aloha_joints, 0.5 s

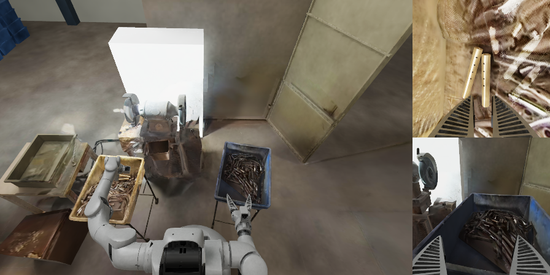R joints -127 4 9 -163 5 -16 5, 344 -281 902, 94 -4 -34, -4 -100 2, 119. L joints 5 54 50 -59 35 11 -69, 583 573 690, 17 28 -95, -97 -11 -20, 30. Camera -105 -52 2024, 63 -3 -78, -2 -100 2
[0.082, 0.937, 0.872, -1.031, 0.615, 0.189, -1.205, 0.25, -2.217, 0.071, 0.164, -2.852, 0.088, -0.284, 0.087, 0.99]

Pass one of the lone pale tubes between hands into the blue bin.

[0.048, 0.939, 0.973, -1.007, 0.548, 0.210, -1.146, 0.20, -2.217, 0.071, 0.164, -2.852, 0.088, -0.284, 0.087, 0.99]
